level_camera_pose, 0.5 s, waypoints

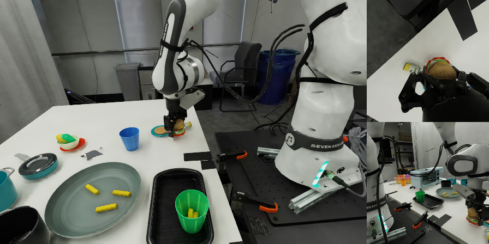R -44 414 674, 0 100 0, -52 0 -85, 80. Camera 449, -2 48 88, 100 4 0
R489604419500600500448500415080

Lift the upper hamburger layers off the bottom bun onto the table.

R499606411500600500448500414072
